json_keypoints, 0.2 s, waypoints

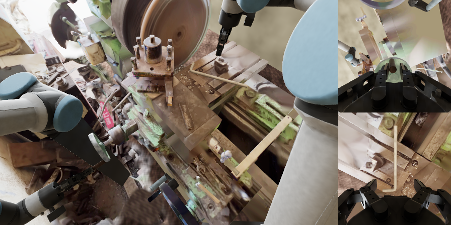R 570 -26 176, 0 -1 -100, -99 -12 0, 85. L -94 220 -53, 92 -39 -8, 7 37 -93, 26. Camera -73 -130 603, 48 27 -84, 49 -87 0
{"right": {"points": [569.3, -25.1, 296.2, 621.5, -19.3, 176.3, 517.5, -32.2, 176.2]}, "left": {"points": [-204.3, 266.5, -42.9, -92.4, 228.6, -74.2, -95.6, 211.8, -31.8]}}

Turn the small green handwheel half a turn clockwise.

{"right": {"points": [569.4, -25.1, 296.2, 621.6, -19.2, 176.3, 517.4, -32.2, 176.2]}, "left": {"points": [-200.8, 270.7, -51.4, -86.8, 243.5, -85.8, -92.5, 214.2, -51.3]}}
